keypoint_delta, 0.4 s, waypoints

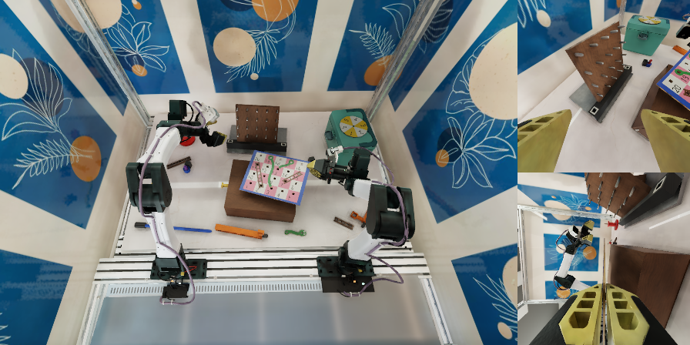R 188 809 488, -94 11 31, 13 99 5, 3. L -166 775 647, 75 52 42, 51 -3 -86, 89. Camera 973, -1 87 50, 100 1 0

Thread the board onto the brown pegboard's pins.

R491432547496493485496481498 L500501499502499497498499505
